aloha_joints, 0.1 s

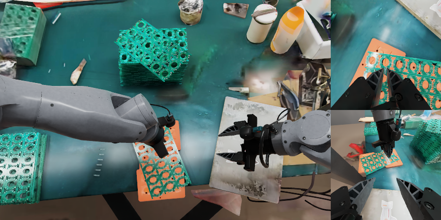R joints 15 -28 -60 -99 56 -15 35, 335 -162 125, 5 73 -68, 100 -7 0, 50. L joints 11 -63 29 -98 -102 38 24, 356 10 30, 15 -21 -97, -82 -57 0, 7. Camera 101 -39 858, 40 5 -92, 12 -99 0
[0.192, -1.094, 0.514, -1.708, -1.775, 0.672, 0.424, 0.08, 0.261, -0.482, -1.053, -1.729, 0.980, -0.270, 0.606, 0.60]

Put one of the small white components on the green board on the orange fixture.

[0.192, -1.094, 0.514, -1.708, -1.775, 0.672, 0.424, 0.20, 0.261, -0.482, -1.053, -1.729, 0.980, -0.270, 0.606, 0.60]
